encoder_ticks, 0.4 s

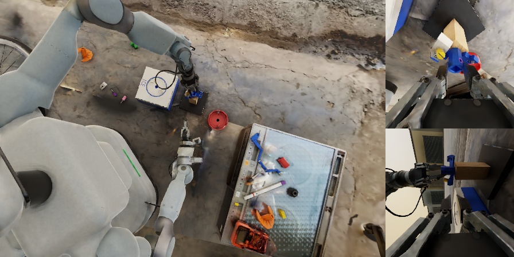R joints -64 66 -14 66 93 -13 -38, 385 41 146, 58 81 -9, 0 -11 -99, 11. L joints -25 -63 115 -67 122 9 -36, 491 123 163, -7 -45 -89, 99 -15 0, 26. Camera 319 -126 1253, 6 9 -99, 83 -56 0
1324,2803,1885,2799,3106,1900,1612,11,1767,1332,3351,1288,3434,2146,1640,26

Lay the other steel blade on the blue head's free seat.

1324,2803,1885,2799,3106,1900,1612,11,1767,1335,3350,1285,3437,2148,1648,41
